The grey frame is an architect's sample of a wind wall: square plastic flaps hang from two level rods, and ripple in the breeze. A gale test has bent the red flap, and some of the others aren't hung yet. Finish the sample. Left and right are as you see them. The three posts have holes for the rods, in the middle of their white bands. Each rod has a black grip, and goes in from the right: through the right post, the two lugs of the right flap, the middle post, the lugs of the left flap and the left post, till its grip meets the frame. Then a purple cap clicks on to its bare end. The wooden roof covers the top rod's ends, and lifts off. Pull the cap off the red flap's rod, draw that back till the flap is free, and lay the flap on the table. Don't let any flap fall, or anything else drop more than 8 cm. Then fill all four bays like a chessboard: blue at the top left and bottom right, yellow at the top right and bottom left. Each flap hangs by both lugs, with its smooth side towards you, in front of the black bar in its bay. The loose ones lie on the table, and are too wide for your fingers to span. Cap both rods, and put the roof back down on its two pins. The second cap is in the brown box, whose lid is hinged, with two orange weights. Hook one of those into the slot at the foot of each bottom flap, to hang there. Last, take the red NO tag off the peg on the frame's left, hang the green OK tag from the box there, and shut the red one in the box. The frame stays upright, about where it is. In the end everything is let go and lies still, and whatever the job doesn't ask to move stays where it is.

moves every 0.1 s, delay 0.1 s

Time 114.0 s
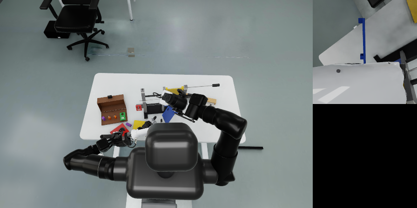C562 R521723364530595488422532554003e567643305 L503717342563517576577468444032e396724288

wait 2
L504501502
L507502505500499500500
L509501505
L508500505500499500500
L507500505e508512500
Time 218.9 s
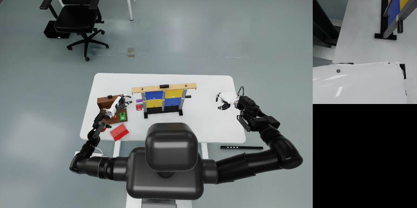C562 R592729370451587501484490598036e614655281 L456746389590470532473520594032e400731283

L484508499486493484500e496496493
L485509499485493483500e496496493
L484511498484492482500e496496493
L484512497484492482500e496496493
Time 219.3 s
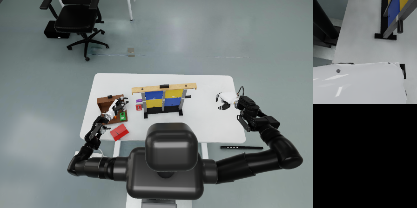C562 R592729370451587501484490598036e614655281 L450749389577458547471544585032e399730281

L484514496484493482500e496495493
L484515495484493481500e496495493
L483516495483492481500e496495493
L483518494482491481500e496495493
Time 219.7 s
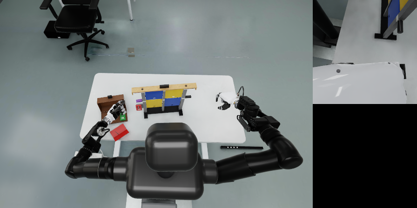C562 R592729370451587501484490598036e614655281 L444753388557451566480569569032e397728278

L486518493483492481500e496494493
L487518491483493480500e496494493
L486517491483492480500e496494493
L486518490484492481500e496494493
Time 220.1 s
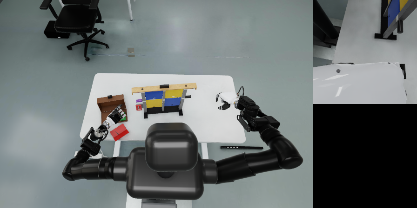C562 R592729370451587501484490598036e614655281 L438760385534455583497588548032e396726275

L489518489484492481500e497494494
L490517489484492481500e497494494
L491515488485493481500e497494494
L492514488486493481500e497494494
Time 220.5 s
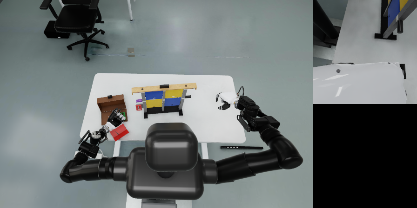C562 R592729370451587501484490598036e614655281 L433767380509471595523594526032e395724273

L492514488486492482500e497494495
L493513488487492482500e497495495
L494511489488493483500e498495495
L494511489489493484500e498495496
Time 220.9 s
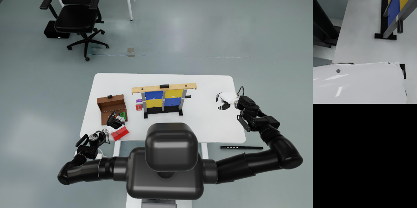C562 R592729370451587501484490598036e614655281 L431771376493487599544589515032e394722271

L494508490490493484500e498495496
L495507491491494485500e498495496
L495506492492494486500e498496497
L495507492492494488500e498496497
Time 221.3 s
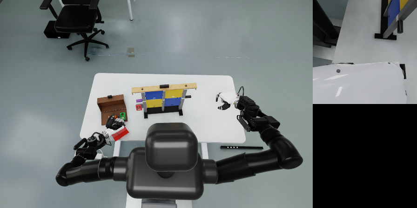C562 R592729370451587501484490598036e614655281 L428774372481505598565576509032e393720269

L495506493493494489500e498496497
L496504494494495490500e499496498
L497503495495496491500e499497498
L497503495496497493500e499498498
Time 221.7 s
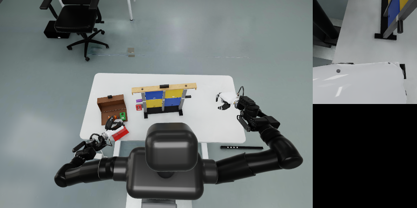C562 R592729370451587501484490598036e614655281 L427776370476516596574567508032e392718268

L498503496497497494500e499498499
L498502497498498496500e499498499
L499501499e500499499
Le500500500
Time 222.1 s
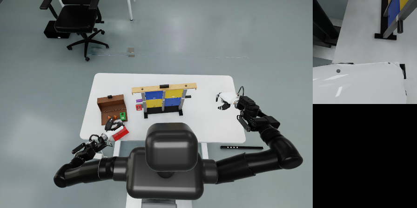C562 R592729370451587501484490598036e614655281 L426776369474521594578562508032e392718268

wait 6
L499501500499499498500e500500500
L498504501497496493500e501503501
L498508502494493488500e502506501
L498511503493491483500e504509502
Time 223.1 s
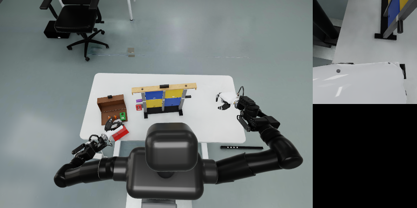C562 R592729370451587501484490598036e614655281 L425777369472526592582556510032e392719268

L498513504492489480500e505512503
L499514506492487477500e506513504
L501513506492487475500e506513505
L501512506493488476500e506513505
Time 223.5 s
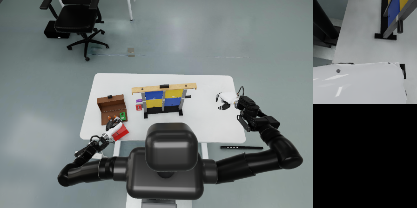C562 R592729370451587501484490598036e614655281 L424783371468546583593530520032e394723269

L500510506494489478500e506512504
L501509506495490481500e506510504
L501506505497493485500e505508504
L502503503498496491500e503505502
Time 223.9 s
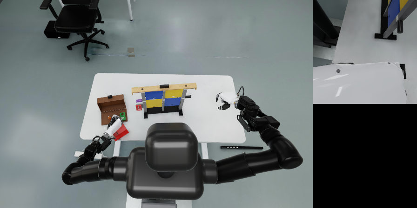C562 R592729370451587501484490598036e614655281 L424787373472562573594503533032e396727271

L501501501499498497500e501502501
hold
hold
hold
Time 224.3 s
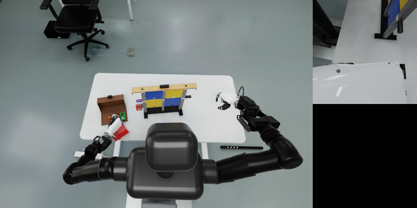C562 R592729370451587501484490598036e614655281 L424787373473564572593499536032e397728272

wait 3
L500502502
L499504503
L499505503
L499504503e510514494
L499504503e511515492
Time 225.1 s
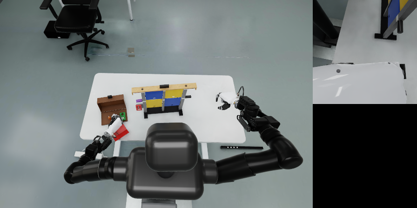C562 R592729370451587501484490598036e614655281 L423788375473563572593499536032e398729272

L501510498
L500507500
L499503502
L499502502e507508498
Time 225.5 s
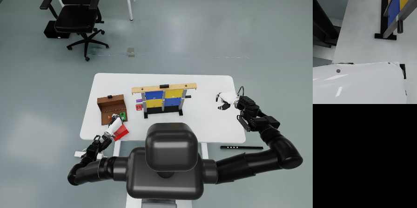C562 R592729370451587501484490598036e614655281 L423790375473564572593499536032e401733271

L499503502e508509497
L500507500
L499506501
L498504503
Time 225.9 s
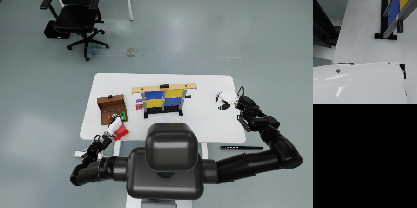C562 R592729370451587501484490598036e614655281 L423791376473564572593499536032e403735270

L499503503
L500502501500500500465
L501501500500500500465
L500501500500500500489
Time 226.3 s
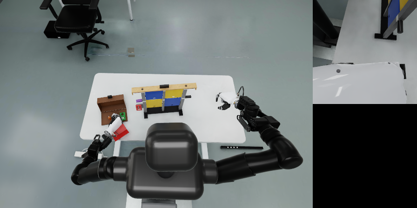C562 R592729370451587501484490598036e614655281 L423792377473564572593498536017e403736271

L500501500500500500488
L500500500500500500488
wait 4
L500494500
L500488500
L498485500
L498487499
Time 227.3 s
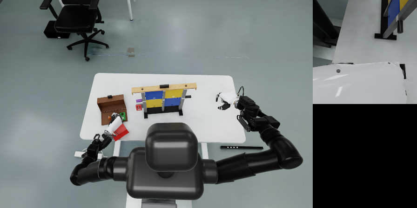C562 R592729370451587501484490598036e614655281 L423788377474564572593498536017e402734270

L498486499
L499485499
L499485499
L498486499e499498492
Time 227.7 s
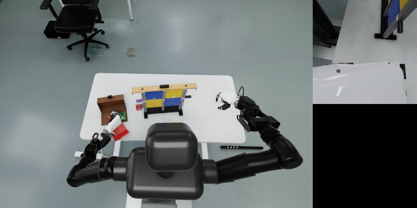C562 R592729370451587501484490598036e614655281 L423783377473564572593498536017e400732269

L498486500e501499492
L502489498
L501493498
L499497499
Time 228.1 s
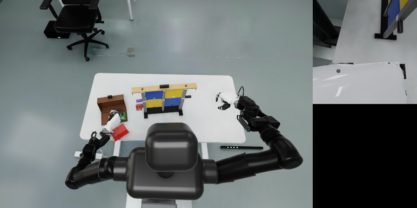C562 R592729370451587501484490598036e614655281 L423778377473564572593498536017e400731267

hold
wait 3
L505502501e501502502
L522507502500502500490e504506506
L546512504500504499490e508513512
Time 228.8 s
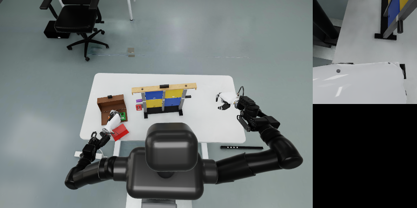C562 R592729370451587501484490598036e614655281 L426780377473565572593499535017e400732268

L565510505502505499490e512517518
L577504505504506499490e515519521
L580496503505507498490e517518523
L575490501505507498490e516516522
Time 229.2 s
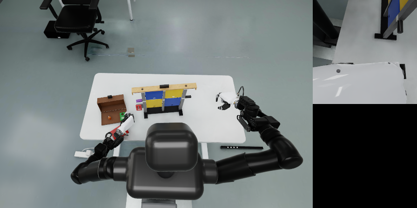C562 R592729370451587501484490598036e614655281 L450785377478564574596499529017e404737273

L561488499505506498490e514512519
L539489500504504498490e509507513
L517493501503502499490e504503506
L505497501
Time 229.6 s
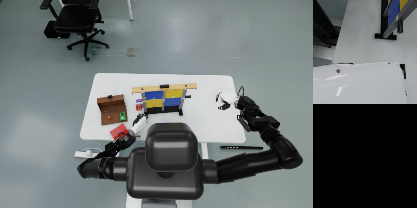C562 R592729370451587501484490598036e614655281 L471781376485560579597496522017e408741279

hold
hold
hold
L515502507501500501490e509506511
L546504520503500504490e528515534
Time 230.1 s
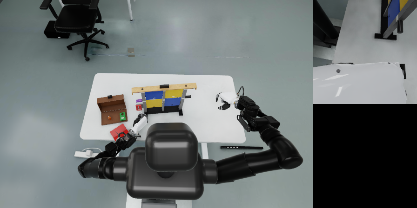C562 R592729370451587501484490598036e614655281 L472782377484559579597496522017e410742282

L574496528506501506490e545517552
L570484525508502504490e543511547
L539483515506502501490e523504524
L512493506
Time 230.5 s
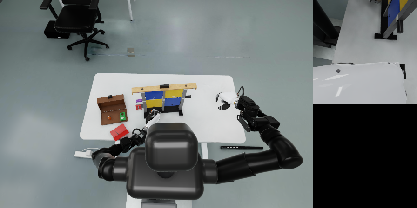C562 R592729370451587501484490598036e614655281 L493782384481553582598502521017e422746295

hold
hold
hold
L499500506
L499501512
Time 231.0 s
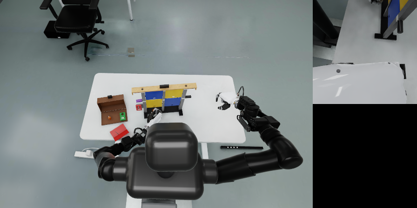C562 R592729370451587501484490598036e614655281 L495781385481552583598503521017e424746297

L499502513
L501502511
L502502509
L502502507
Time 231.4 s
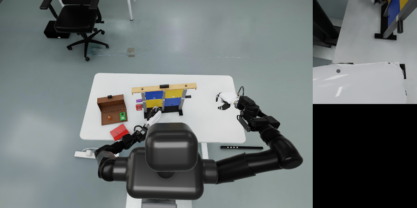C562 R592729370451587501484490598036e614655281 L495782390481552583598503521017e425746299

L502502505
L502503504
L501502502
L501500501
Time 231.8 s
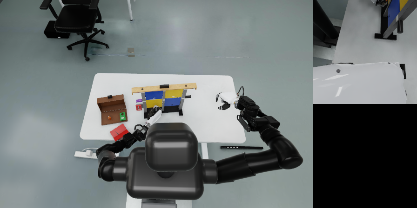C562 R592729370451587501484490598036e614655281 L495783392481552583598503521017e427746301

L500499501500500500519
L500500500499500500519
L500500500499500499514
hold
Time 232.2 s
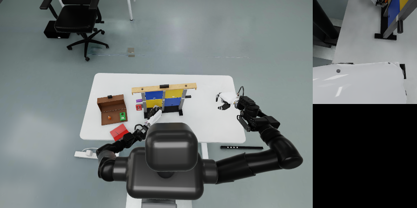C562 R592729370451587501484490598036e614655281 L495783392481553583598503521024e427746301

hold
hold
hold
L500497495
